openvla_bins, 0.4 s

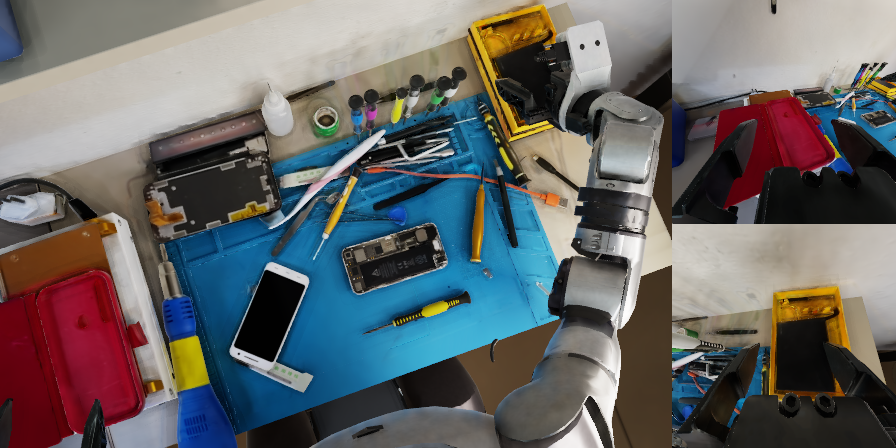R 234 -179 848, -39 -49 78, 92 -29 27, 73. L -278 181 680, 4 -90 44, 100 1 -6, 81. Camera 867, 0 -17 -99

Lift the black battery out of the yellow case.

128 129 132 128 128 128 227 128 128 128 128 128 128 255
